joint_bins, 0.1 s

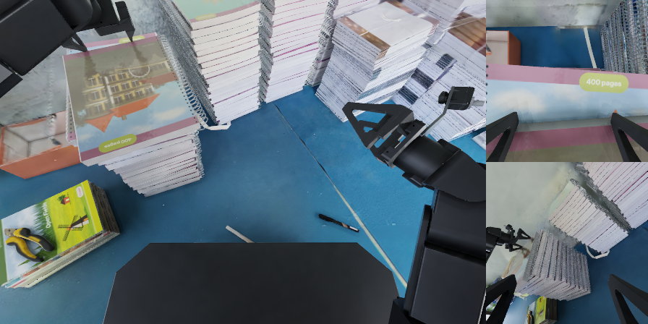R joints 7 3 -13 -130 -62 -5 60, 469 -174 489, 81 56 -16, 28 -61 -74, 99. L joints 66 -39 -62 75 61 53 -76, 710 341 478, 39 14 -91, 38 -92 2, 99. Torso joints 320. Base. Camera 218 27 779, 49 0 -87, 0 -100 0

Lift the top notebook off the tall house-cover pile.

128 128 128 128 128 128 128 253 136 127 118 129 140 130 129 253 128 128 128 128
